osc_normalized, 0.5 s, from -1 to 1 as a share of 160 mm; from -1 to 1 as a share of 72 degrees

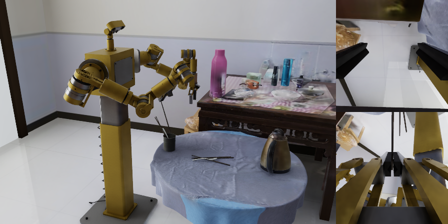R 276 21 342, -49 53 -69, -60 -78 -17, 4. L 350 492 182, 1 0 -100, 1 -100 0, 91. Camera 945 -1673 920, -32 88 -34, 94 35 0

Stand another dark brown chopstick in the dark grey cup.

[-0.018, 0.012, -0.020, 0.001, 0.022, -0.003, 1.00, 0.000, 0.000, 0.000, 0.000, 0.000, 0.000, -1.00]
